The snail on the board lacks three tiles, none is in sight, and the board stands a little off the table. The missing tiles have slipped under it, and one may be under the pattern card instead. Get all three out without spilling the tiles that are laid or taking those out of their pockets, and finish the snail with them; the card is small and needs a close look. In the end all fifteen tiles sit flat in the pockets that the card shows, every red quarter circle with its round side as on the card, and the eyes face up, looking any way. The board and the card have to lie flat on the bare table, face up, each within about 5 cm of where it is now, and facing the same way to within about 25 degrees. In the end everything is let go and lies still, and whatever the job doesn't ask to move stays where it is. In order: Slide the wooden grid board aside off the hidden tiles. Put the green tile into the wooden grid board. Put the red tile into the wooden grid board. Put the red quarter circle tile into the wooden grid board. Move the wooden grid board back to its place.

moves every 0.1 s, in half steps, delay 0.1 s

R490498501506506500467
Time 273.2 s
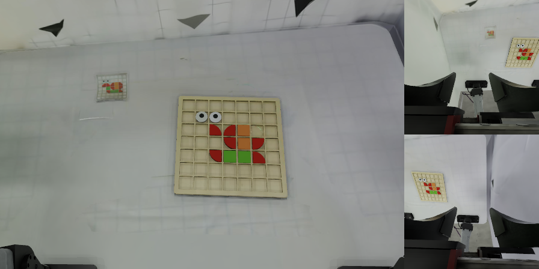C568 R590597317498589545600501501087 L415597319503589546600498498087

R478494503512512499467
R446514507512516499479
R421528511512518499500
R391552515506518500500
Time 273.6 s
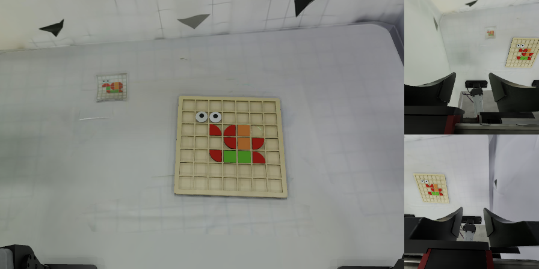C568 R584600317498589545600502499054 L415597319503589546600498498087

R379568522504520502500
R369574520502520502500
R367572519502520502500
R365572519502520500500
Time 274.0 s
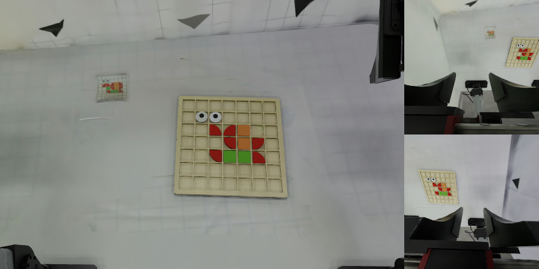C568 R561612317498591542600503500054 L415597319503589546600498498087

R365578519500518500500
R361574519500516500500
R359564521504516504500
R355560521504514504500
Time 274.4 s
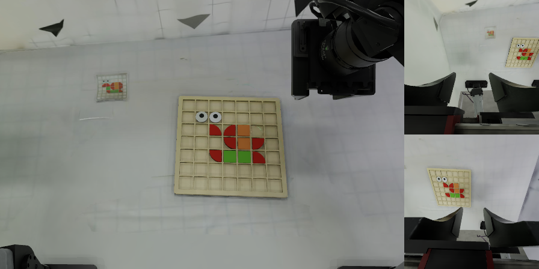C568 R538625317498593537600502499054 L415597319503589546600498498087

R353552523504514506500
R347546526506512506500
R347548524504512506500
R353554517502510504500
